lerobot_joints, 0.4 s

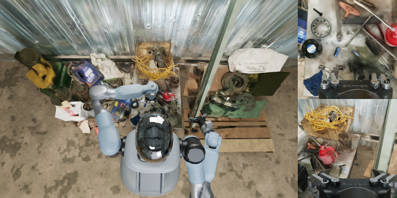R joints -112 78 73 136 17 -31 -39, 294 -339 252, 79 20 -59, 26 -97 2, 104. L joints -18 -65 64 -100 -163 8 -83, 387 8 176, 0 0 -100, 8 -100 0, 62. Camera -26 18 1388, 35 1 -94, 3 -100 0
{"right_j1.pos": -111.6, "right_j2.pos": 77.8, "right_j3.pos": 73.2, "right_j4.pos": 135.8, "right_j5.pos": 16.8, "right_j6.pos": -31.3, "right_j7.pos": -39.5, "right_grip.pos": 100, "left_j1.pos": -18.1, "left_j2.pos": -65.4, "left_j3.pos": 63.6, "left_j4.pos": -100.0, "left_j5.pos": -163.1, "left_j6.pos": 7.9, "left_j7.pos": -83.4, "left_grip.pos": 60}

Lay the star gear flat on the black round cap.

{"right_j1.pos": -111.6, "right_j2.pos": 77.8, "right_j3.pos": 73.2, "right_j4.pos": 135.8, "right_j5.pos": 16.8, "right_j6.pos": -31.3, "right_j7.pos": -39.5, "right_grip.pos": 100, "left_j1.pos": -16.8, "left_j2.pos": -75.0, "left_j3.pos": 64.4, "left_j4.pos": -104.0, "left_j5.pos": -162.2, "left_j6.pos": -3.8, "left_j7.pos": -86.0, "left_grip.pos": 59}
